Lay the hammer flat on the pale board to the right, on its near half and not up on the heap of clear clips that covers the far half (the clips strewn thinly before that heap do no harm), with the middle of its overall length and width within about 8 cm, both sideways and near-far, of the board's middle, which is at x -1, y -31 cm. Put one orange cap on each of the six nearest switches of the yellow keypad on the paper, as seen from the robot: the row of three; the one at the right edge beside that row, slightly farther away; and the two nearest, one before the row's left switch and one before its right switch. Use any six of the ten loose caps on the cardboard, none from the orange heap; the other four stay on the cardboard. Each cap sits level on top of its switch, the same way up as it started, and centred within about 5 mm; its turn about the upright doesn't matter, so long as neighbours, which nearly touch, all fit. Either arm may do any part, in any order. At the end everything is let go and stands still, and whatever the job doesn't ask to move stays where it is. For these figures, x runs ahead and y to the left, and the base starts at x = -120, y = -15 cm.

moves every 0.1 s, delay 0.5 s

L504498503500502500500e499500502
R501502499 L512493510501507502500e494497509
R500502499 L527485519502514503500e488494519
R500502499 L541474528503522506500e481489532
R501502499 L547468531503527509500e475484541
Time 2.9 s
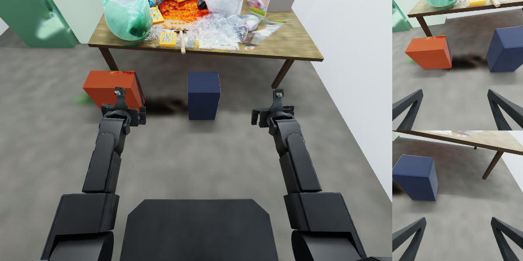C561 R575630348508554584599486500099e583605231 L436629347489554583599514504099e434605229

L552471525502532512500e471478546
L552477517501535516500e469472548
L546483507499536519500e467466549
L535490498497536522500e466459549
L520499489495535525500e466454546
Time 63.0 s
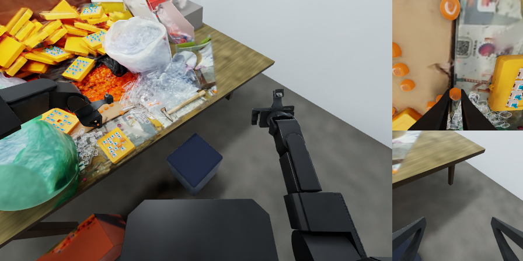C560 R575633349508554583599486499099e582609232 L403645334500600497567498426017e391551276

L521491486502484499500
L520490487502483499500
L521490486502484498500
L521491486502484498500
L520491486502483499500
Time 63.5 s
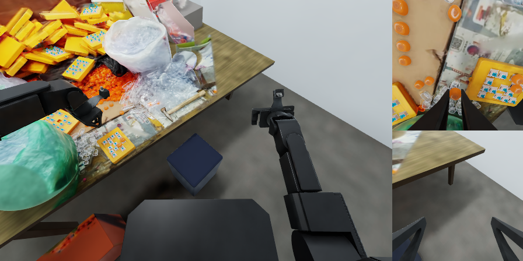C560 R575633349508554583599486499099e582609232 L409638330500600499587500450017e384549268

L520491486502483499500
L523491487502484498500
L524491488502484498500
L526492489502484497500
L529493488502484497500
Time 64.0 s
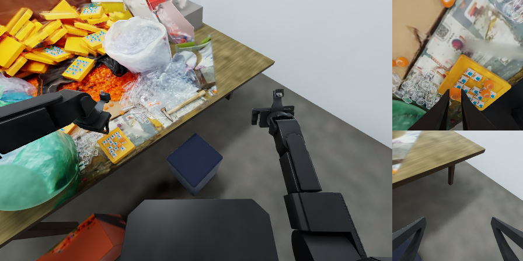C560 R575633349508554583599486499099e582609232 L418637322499600499598501482017e383553263

L527493488502484498500
L520493495502492497500
L518496497502493497500
L511498497502489499500
L516500495501491498500
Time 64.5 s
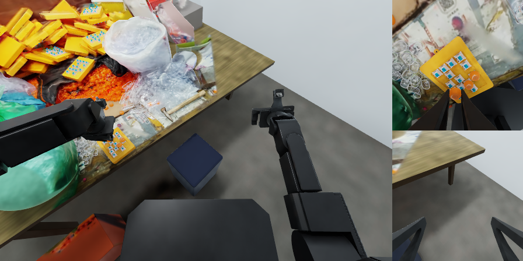C560 R575633349508554583599486499099e582609232 L425636313498600499599502516017e383558260

L513498498501496498500
L507499503502499498500
L501501505
L501504503
L501505504
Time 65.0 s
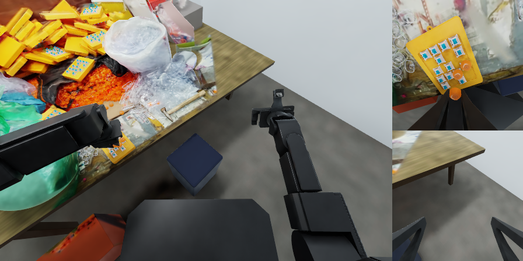C560 R575633349508554583599486499099e582609232 L432637308498600499593502536017e386564260

L499505505
L497506504
L497503504
L497500504
L498498506
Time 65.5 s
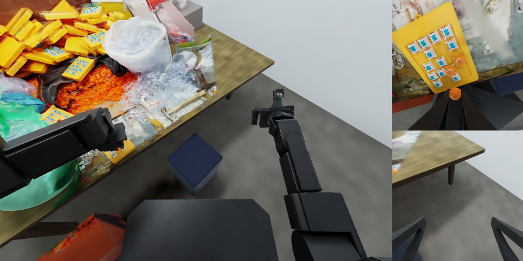C560 R575633349508554583599486499099e582609232 L435639307500600500593500537017e388567259

L498497506
L499497505
L499498504
L500498503
L500499502
